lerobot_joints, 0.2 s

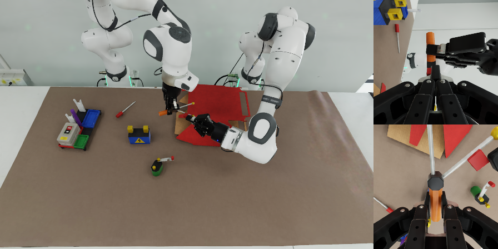R joints 16 2 22 -111 -9 111 -67, 457 -85 183, 4 -12 -99, 95 33 0, 18. L joints -7 36 -15 -94 -72 83 39, 502 -1 190, -52 -85 0, -2 1 100, 1. Camera 1059 -56 891, -60 5 -80, 3 100 4
{"right_j1.pos": 16.4, "right_j2.pos": 2.3, "right_j3.pos": 21.6, "right_j4.pos": -110.9, "right_j5.pos": -8.5, "right_j6.pos": 111.5, "right_j7.pos": -67.3, "right_grip.pos": 21, "left_j1.pos": -6.6, "left_j2.pos": 35.8, "left_j3.pos": -15.4, "left_j4.pos": -93.8, "left_j5.pos": -72.4, "left_j6.pos": 83.1, "left_j7.pos": 39.5, "left_grip.pos": 1}

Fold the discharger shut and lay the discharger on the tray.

{"right_j1.pos": 16.5, "right_j2.pos": 1.6, "right_j3.pos": 21.8, "right_j4.pos": -110.4, "right_j5.pos": -8.3, "right_j6.pos": 110.5, "right_j7.pos": -69.0, "right_grip.pos": 1, "left_j1.pos": -7.8, "left_j2.pos": 35.8, "left_j3.pos": -16.2, "left_j4.pos": -94.3, "left_j5.pos": -73.3, "left_j6.pos": 84.6, "left_j7.pos": 38.5, "left_grip.pos": 1}
